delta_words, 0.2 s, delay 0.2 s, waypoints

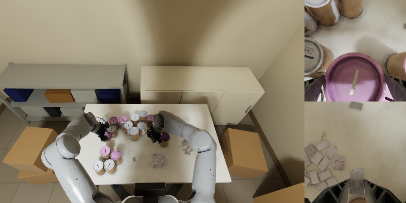R 40 1063 512, -20 97 -14, -46 3 89, 15. L -290 1032 534, 32 94 13, 39 0 -92, 70. Camera 1208, 2 77 64, 100 -3 0

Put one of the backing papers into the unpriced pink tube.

R right 32 up 10 away 22 tipaway 2 cw 6 tipright 3 close 15 L right 1 tipaway 0 close 15
